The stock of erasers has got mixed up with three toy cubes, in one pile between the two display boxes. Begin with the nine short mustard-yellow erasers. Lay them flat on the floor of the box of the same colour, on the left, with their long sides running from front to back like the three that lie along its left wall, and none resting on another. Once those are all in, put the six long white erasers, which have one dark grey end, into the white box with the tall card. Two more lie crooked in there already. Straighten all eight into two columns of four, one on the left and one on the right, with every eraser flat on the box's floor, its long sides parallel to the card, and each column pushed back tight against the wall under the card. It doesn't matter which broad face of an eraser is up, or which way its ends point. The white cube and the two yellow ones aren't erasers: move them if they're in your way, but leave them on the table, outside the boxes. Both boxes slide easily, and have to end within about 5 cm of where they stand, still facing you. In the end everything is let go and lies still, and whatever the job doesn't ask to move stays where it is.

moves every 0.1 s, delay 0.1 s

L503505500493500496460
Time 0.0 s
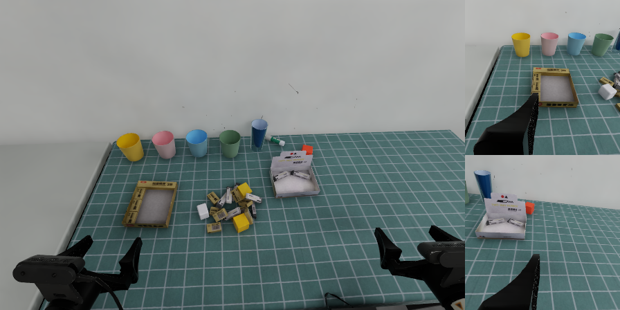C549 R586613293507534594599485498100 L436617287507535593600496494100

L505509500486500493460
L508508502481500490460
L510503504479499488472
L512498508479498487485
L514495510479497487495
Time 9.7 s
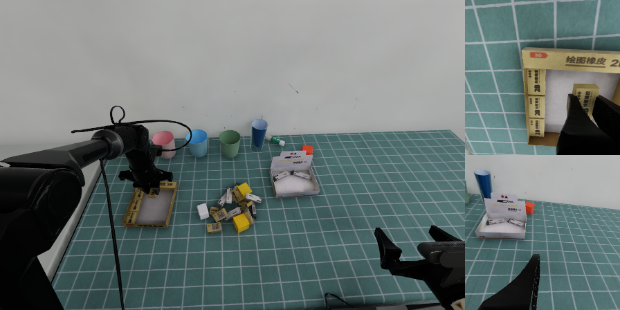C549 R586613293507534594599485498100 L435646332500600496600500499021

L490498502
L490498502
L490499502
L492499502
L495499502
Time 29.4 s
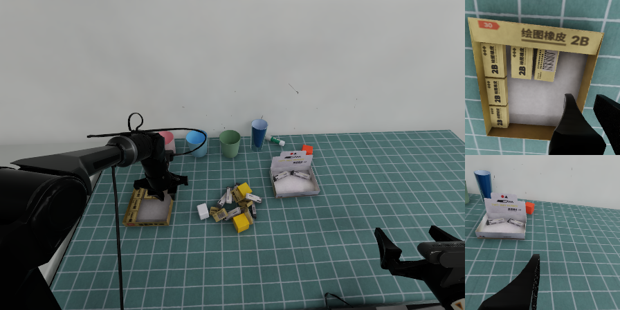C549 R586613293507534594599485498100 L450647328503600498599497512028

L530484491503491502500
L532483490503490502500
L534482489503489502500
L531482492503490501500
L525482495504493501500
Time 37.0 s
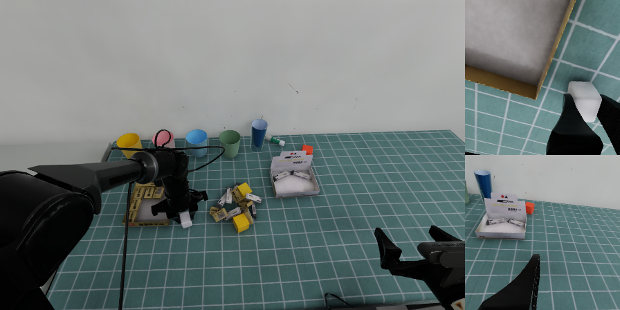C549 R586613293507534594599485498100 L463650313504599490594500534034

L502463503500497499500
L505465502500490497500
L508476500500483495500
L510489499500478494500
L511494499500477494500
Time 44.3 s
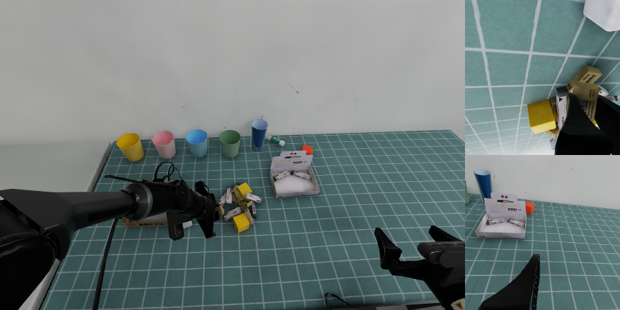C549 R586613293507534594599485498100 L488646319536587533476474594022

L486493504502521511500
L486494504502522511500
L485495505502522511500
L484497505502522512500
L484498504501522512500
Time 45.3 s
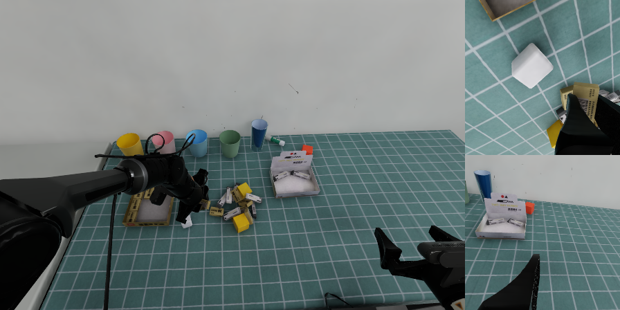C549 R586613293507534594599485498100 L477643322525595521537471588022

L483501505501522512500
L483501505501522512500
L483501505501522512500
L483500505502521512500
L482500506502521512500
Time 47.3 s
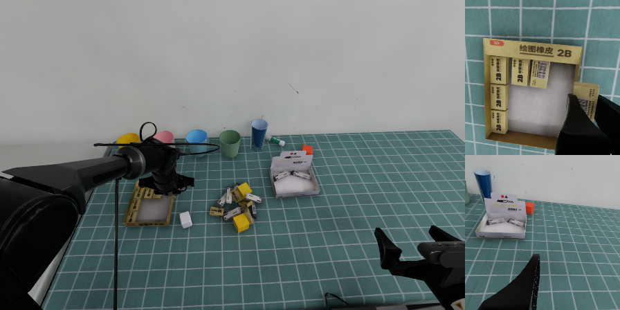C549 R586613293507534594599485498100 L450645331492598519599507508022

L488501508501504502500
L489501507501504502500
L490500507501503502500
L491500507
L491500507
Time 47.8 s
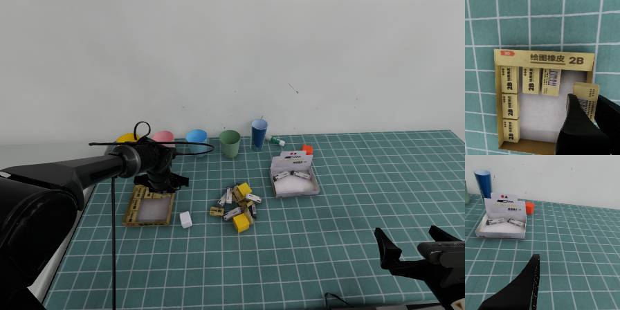C549 R586613293507534594599485498100 L446646333491598519600509504022

L493500506
L495499505
L497499504
L498499503
L498499503
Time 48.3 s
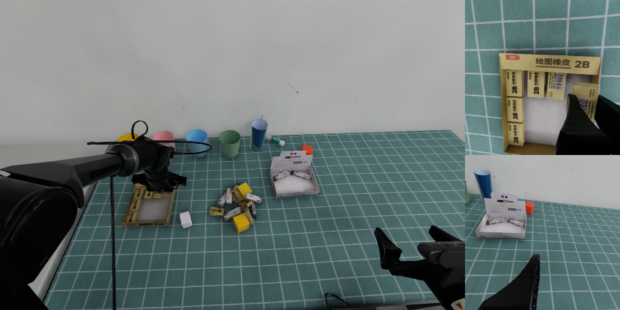C549 R586613293507534594599485498100 L444646334490598519600509503022

L498499503
L498499503
L499500502
hold
hold
hold
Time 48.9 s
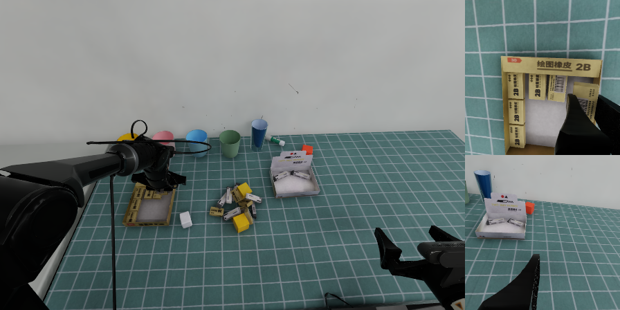C549 R586613293507534594599485498100 L444646335490598520600509503022

hold
L502500499500498495500
L504501498500496491500
L504504498500497491500
L504506497500498494500
L503508497500499497500
L502510496
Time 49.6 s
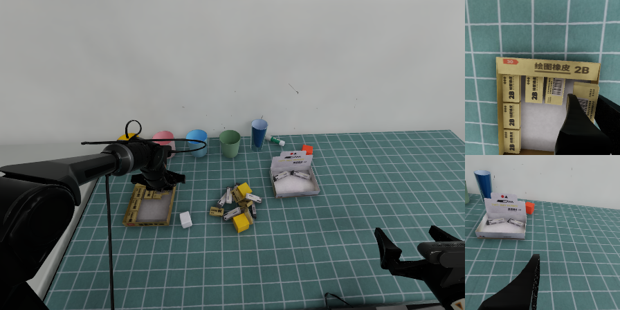C549 R586613293507534594599485498100 L444647336496598521600503505022

L501512496
L501513495
L501512495
L501512495
L500511495
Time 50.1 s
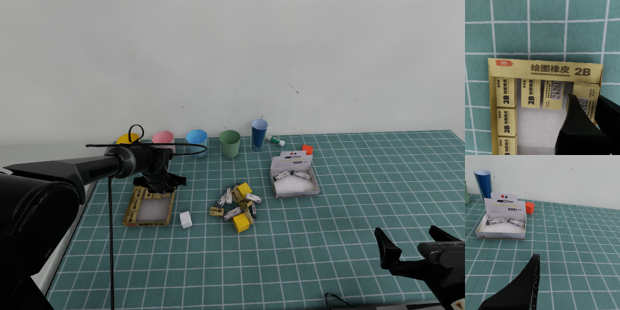C549 R586613293507534594599485498100 L445650336497598521600502504022

L498510497
L496508499
L496505499
L498503498
L500501498
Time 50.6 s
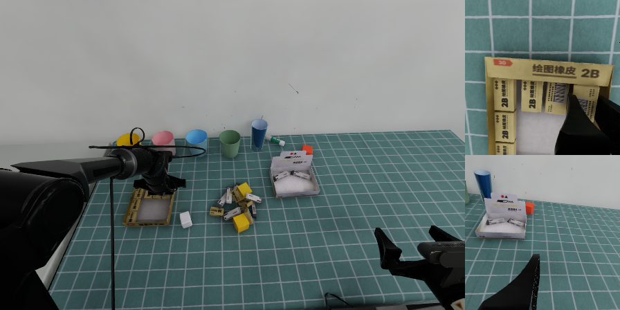C549 R586613293507534594599485498100 L444653336497598521600502505022

hold
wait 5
L500501499499500500514
L500500499499500500506
L502488497
L503477496
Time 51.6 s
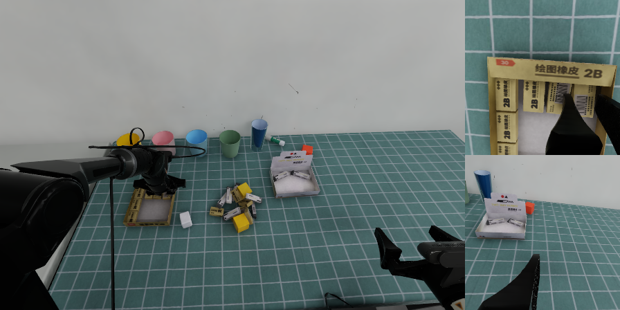C549 R586613293507534594599485498100 L444653336497598521600502505030

L511473496500507502500
L518473497500515505500
L527478497499521507500
L529481497499524508500
L529484497500524508500
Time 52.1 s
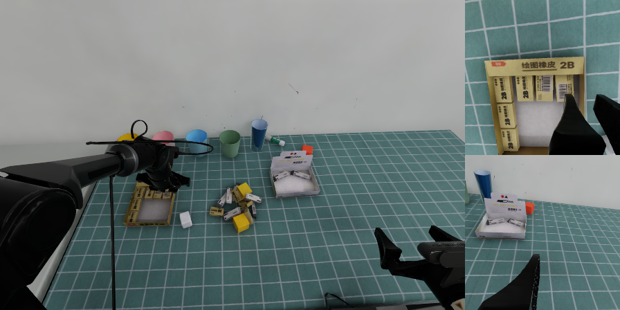C549 R586613293507534594599485498100 L449645334497598519599505491028

L529486498500524509500
L530489499500524508500
L530491498500524508500
L529495497499523509500
L529498497499523509500
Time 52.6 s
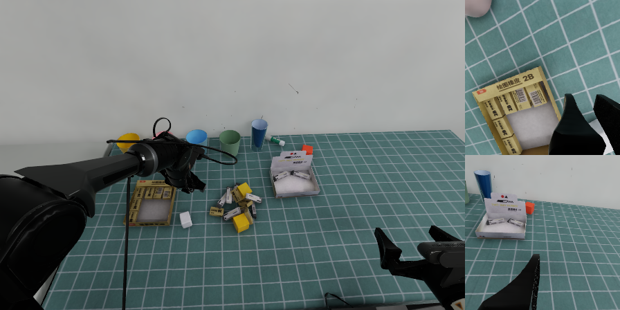C549 R586613293507534594599485498100 L461641334494598521591514460028

L529499497499523509500
L529499497499523509500
L529498498499522509500
L529498498500522509500
L529498497500522509500
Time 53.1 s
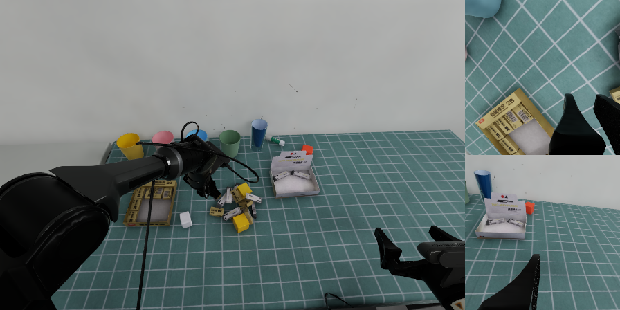C549 R586613293507534594599485498100 L474641333491597522570522432028

L529498497499523509500
L529498497499523509500
L528498497499523509500
L528498497500523509500
L529498497500523509500
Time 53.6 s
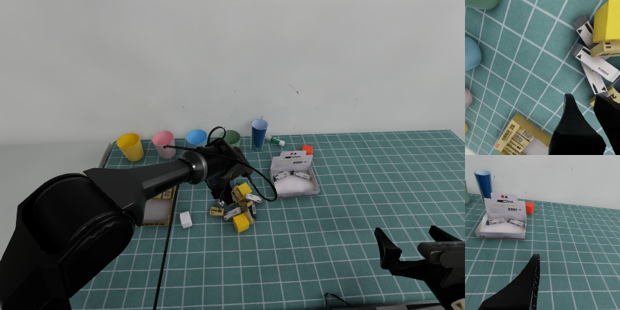C549 R586613293507534594599485498100 L485641333489597524546526415028

L529497497500523509500
L529497497500522509500
L529497497500522509500
L529498497500522508500
L528499496500523509500
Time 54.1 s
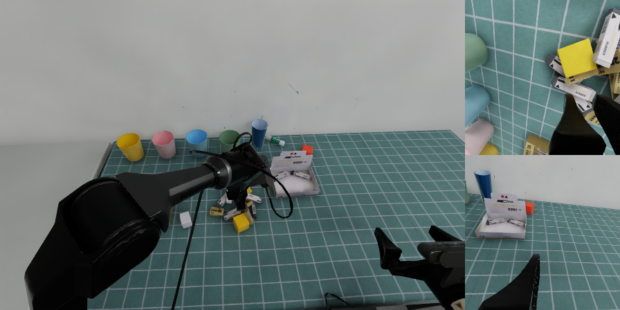C549 R586613293507534594599485498100 L497641332487596527516528405028

L528499496500523509500
L529500496500516507500
L527500497500510505500
L524500497500504503500
L519500497500502502500
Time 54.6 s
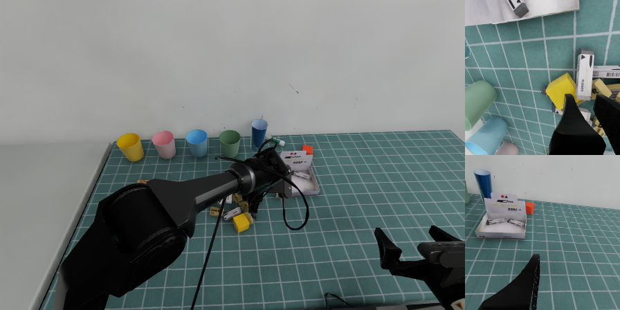C549 R586613293507534594599485498100 L509641332487595529491528404028

L516499497
L513499497
L511499497500501501500
L510499497
L510499496
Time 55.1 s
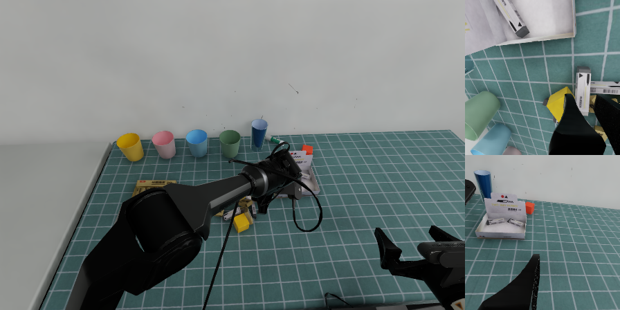C549 R586613293507534594599485498100 L514642332487595529489528405028

L509499496
L507499496
L506499497
L504499497
L503499497
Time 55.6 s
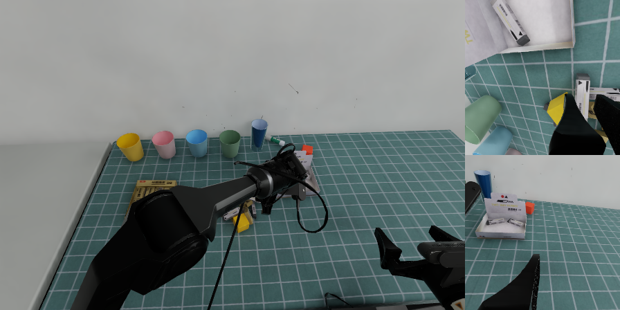C549 R586613293507534594599485498100 L517642332487595529489528405028

L503498496
L503498496
L502498497
L501499497
hold
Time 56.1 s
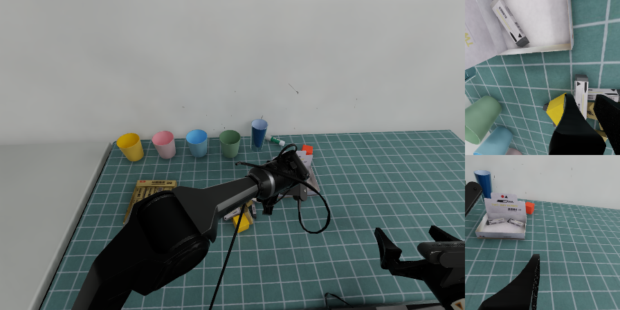C549 R586613293507534594599485498100 L517642331486595529488528405028

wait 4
L500503501500501500500
L500506501
L500508502499501500500
L499511502
L499512502498502500500
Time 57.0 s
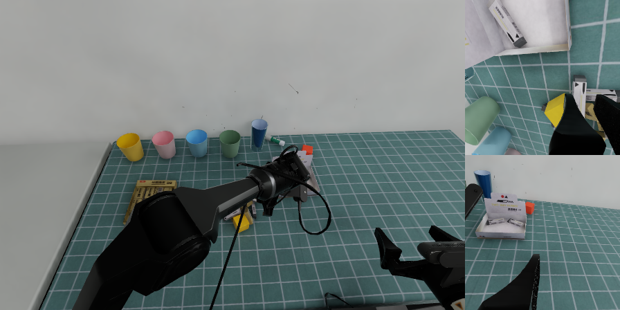C549 R586613293507534594599485498100 L517643331485595529488527404028

L499511504
L498511504
L498512504499502499500
L497512504
L497513505
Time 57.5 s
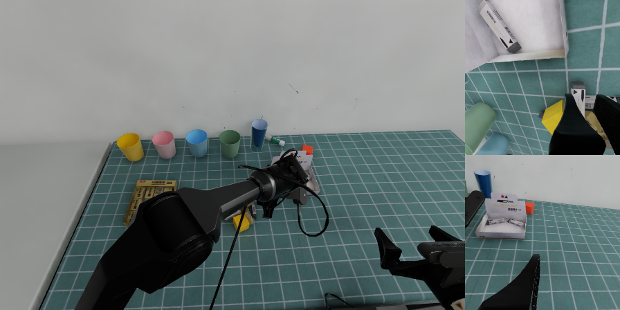C549 R586613293507534594599485498100 L518647331487595527487526404028

L497513505499502499500
L497513504
L497513504498502500500
L496512504
L497508503
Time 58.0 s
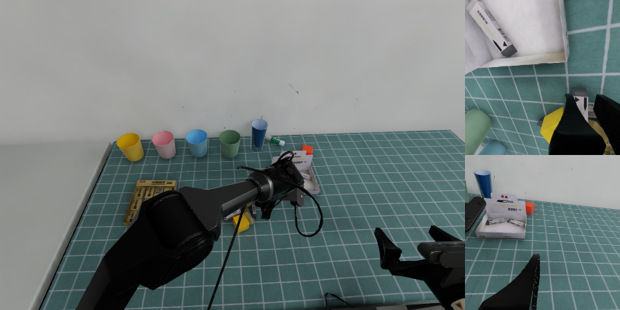C549 R586613293507534594599485498100 L517651331487596526486524404028

L498504504
L498502504
L498502504
L499502504
L499502503
L499502503
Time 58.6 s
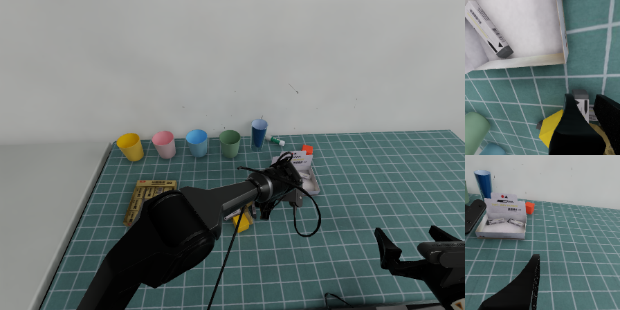C549 R586613293507534594599485498100 L517651332487596526486524404028

L499502502
L499502500
hold
hold
hold
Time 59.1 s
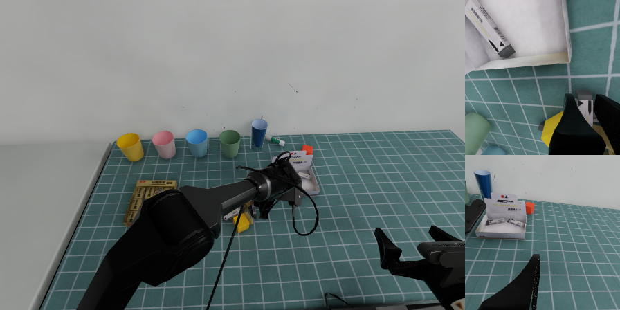C549 R586613293507534594599485498100 L517652332488596526485524404028

hold
hold
L500499500500500499481
L500499500500500499481
L500499500500500500491
L500498500500500500494
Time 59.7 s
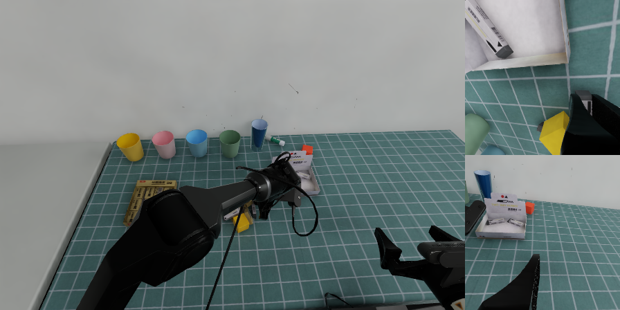C549 R586613293507534594599485498100 L517652332488596526485524404016

L500498500500500500494
L500498501500500500494
L500487497500500499490
L501476494499499499490
L501471485496498494490
L500472478494496489490
L501481467491495485490
